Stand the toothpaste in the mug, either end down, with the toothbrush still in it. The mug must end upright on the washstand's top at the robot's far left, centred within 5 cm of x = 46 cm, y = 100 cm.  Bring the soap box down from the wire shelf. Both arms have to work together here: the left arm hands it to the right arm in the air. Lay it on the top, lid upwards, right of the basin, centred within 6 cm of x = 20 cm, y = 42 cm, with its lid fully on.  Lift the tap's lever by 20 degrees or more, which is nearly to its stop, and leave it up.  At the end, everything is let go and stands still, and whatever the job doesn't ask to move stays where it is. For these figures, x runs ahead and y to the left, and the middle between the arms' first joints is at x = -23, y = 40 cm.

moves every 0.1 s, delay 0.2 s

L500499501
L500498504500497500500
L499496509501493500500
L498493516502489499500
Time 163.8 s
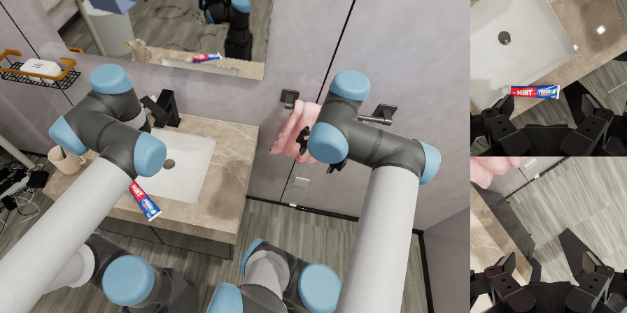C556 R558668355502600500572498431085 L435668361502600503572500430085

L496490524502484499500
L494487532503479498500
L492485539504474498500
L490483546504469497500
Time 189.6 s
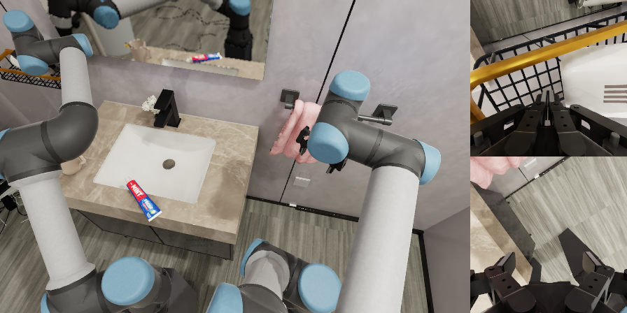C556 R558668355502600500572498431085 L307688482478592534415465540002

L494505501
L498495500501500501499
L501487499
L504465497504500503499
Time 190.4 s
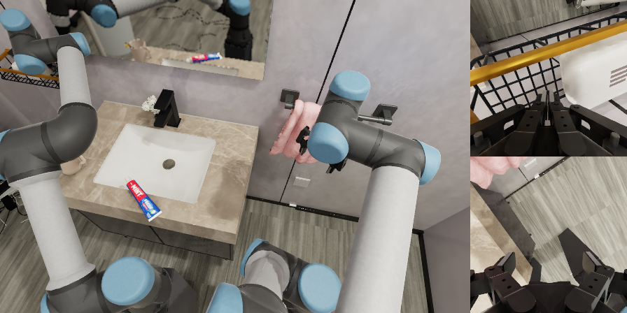C556 R558668355502600500572498431085 L306679481475589538416461538002

L499440457517500511540
L492443449518500512540
L493459461505517520540
L494471471493534529540
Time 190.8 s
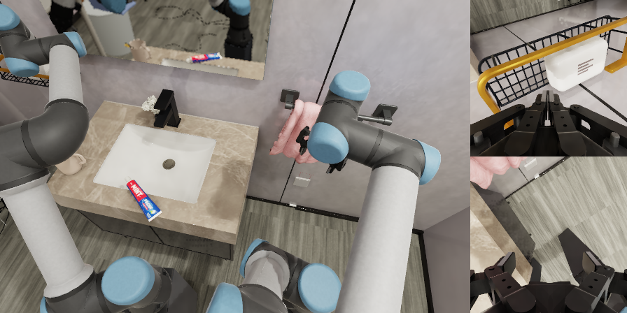C556 R558668355502600500572498431085 L305664471467580551421447532020

L496482482482549538540
L498489490474559545540
L499493494470564548540
L500495496468566550537
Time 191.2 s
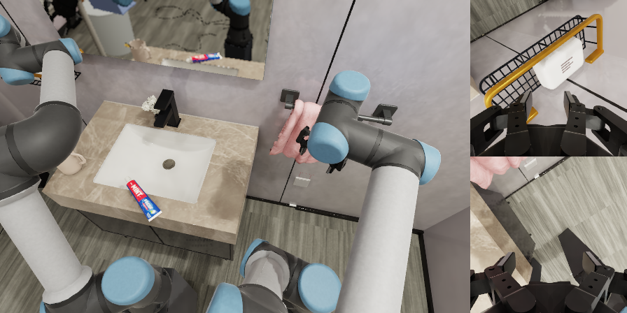C556 R558668355502600500572498431085 L304659466464575555454434560055

L500495497475551538523
L500496497482536527508
L500496498489521516500
L500496498495511509500
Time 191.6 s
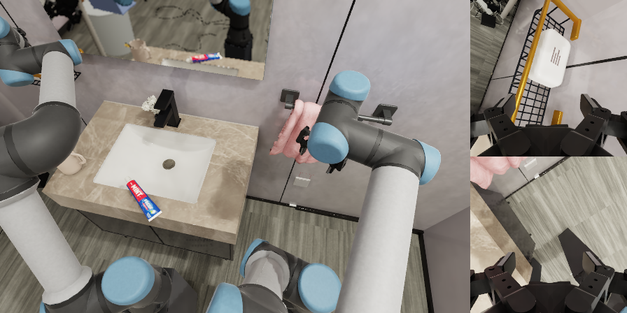C556 R558668355502600500572498431085 L304659465464575556504442581084

L500496498498505504500
L500495498499502502500
L500495498
L500496498
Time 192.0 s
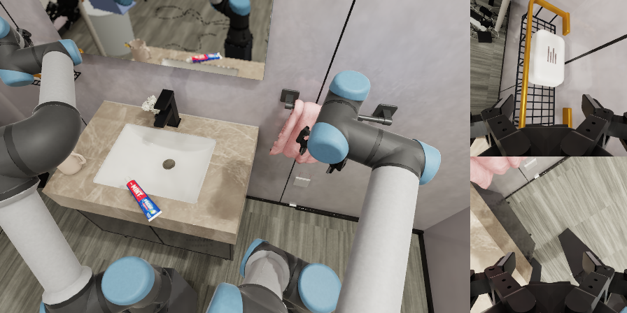C556 R558668355502600500572498431085 L304659465464575555516447583085

L500497499
L500498499
hold
hold
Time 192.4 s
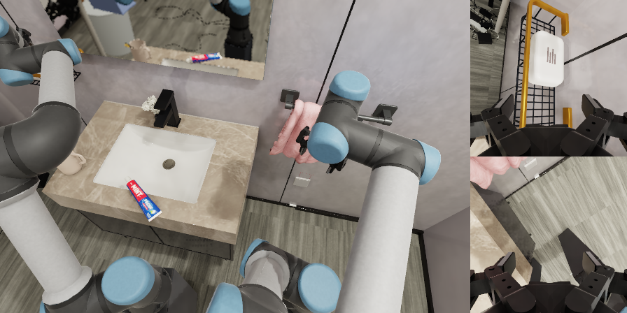C556 R558668355502600500572498431085 L304658465463575555517447583085

hold
hold
hold
L500501500492516512460
L500501500484532524460
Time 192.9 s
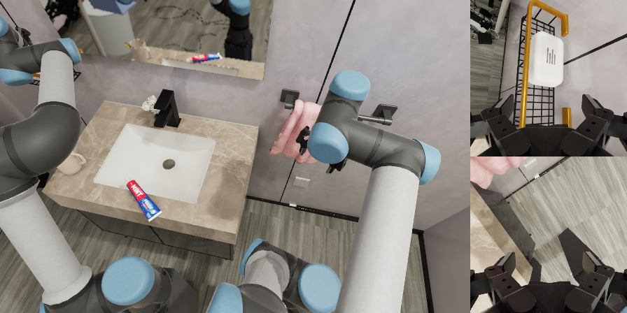C556 R558668355502600500572498431085 L304658465463575555516447583085

L500501500476547535460
L500501500471558542490
L500500500469563546460
L500500501467565548460
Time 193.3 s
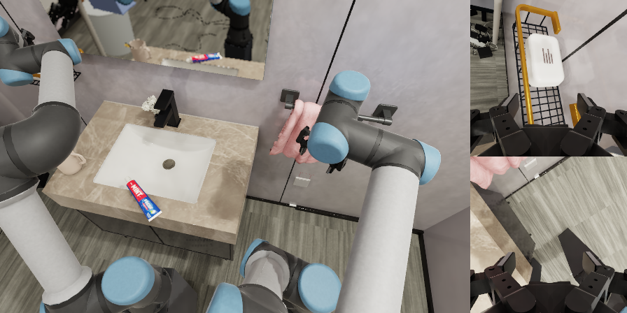C556 R558668355502600500572498431085 L304658465463575556555469578052

L500500501467567549460
L500500501466568550460
L500500501466569551463
L500500501465570552477
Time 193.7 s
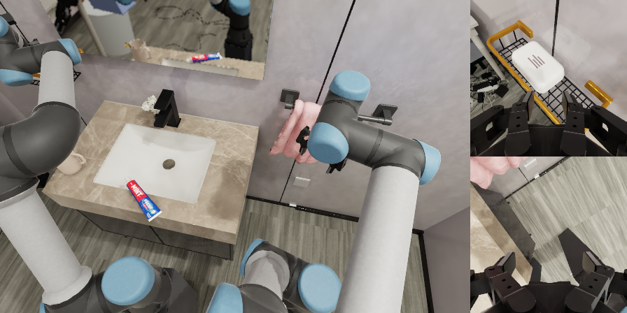C556 R558668355502600500572498431085 L304658465464575556588508546023

L500500501465571553491
L500500500464572553495
L500500500463573554500
L500500500463574555500
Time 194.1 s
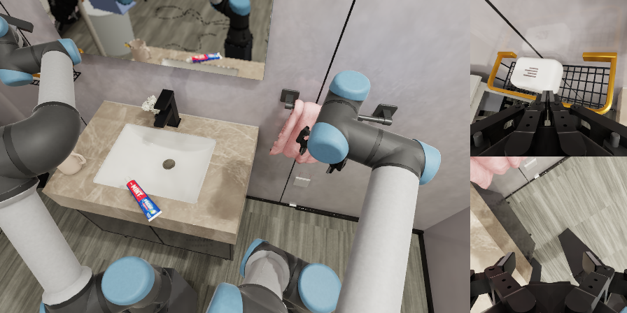C556 R558668355502600500572498431085 L304658465464574556583553484001

L500500500462575556500
L500500500462576556499
L500500500461577557499
L500500500461578558499
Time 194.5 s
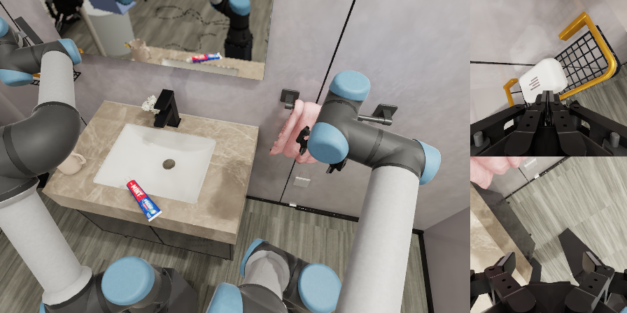C556 R558668355502600500572498431085 L304658465464574556536567435001

L497503504469563546499
L494506508476549535499
L490509512484534523499
L488512515491520512499
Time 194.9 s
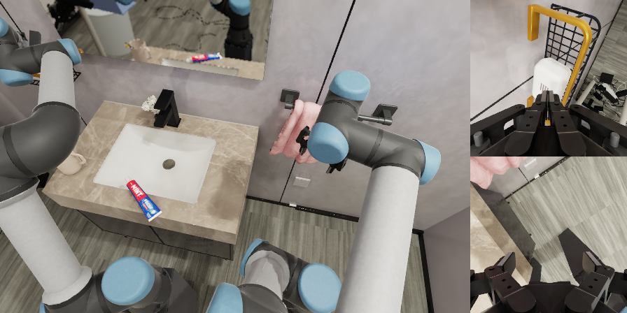C556 R558668355502600500572498431085 L304658465464575556481553418001

L486514517496511505499
L486515518498506501499
L487514516499504500499
L487514516500503499499
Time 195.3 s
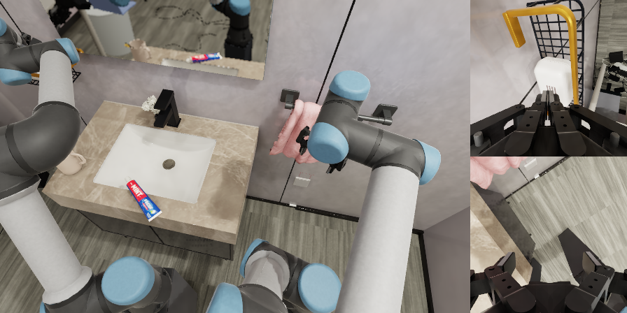C556 R558668355502600500572498431085 L300660469466575557462545419001

L487514516500503498499
L487515517500502498499
L486516517500502498499
L486516517500502498499
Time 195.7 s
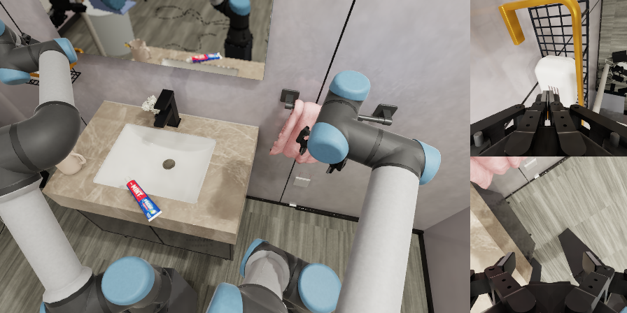C556 R558668355502600500572498431085 L298663473468575558461545420001

L487515516500502498499
L487515516
L490512512
L491511511500502499499
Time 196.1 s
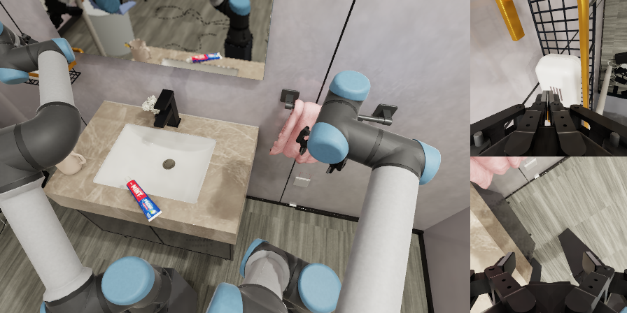C556 R558668355502600500572498431085 L295665476470575558461546420001

L492511510
L492511510500502499499
L492511510
L493510510
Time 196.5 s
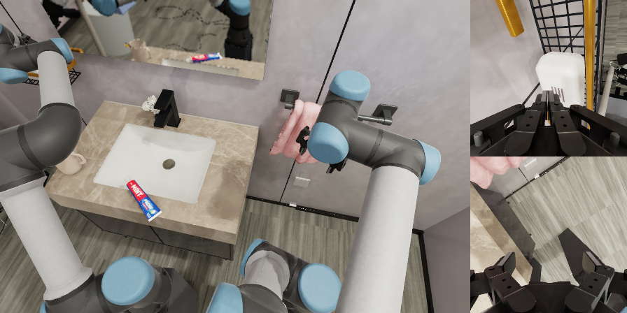C556 R558668355502600500572498431085 L293667478471576559460546421001

L493510509500501498499
L494509508
L494509508
L495509507
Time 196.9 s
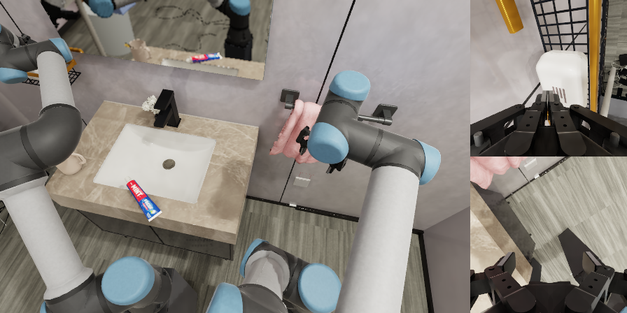C556 R558668355502600500572498431085 L291669480473576559460547421001

L495508507
L496508506500501499499
L496508505
L496507505
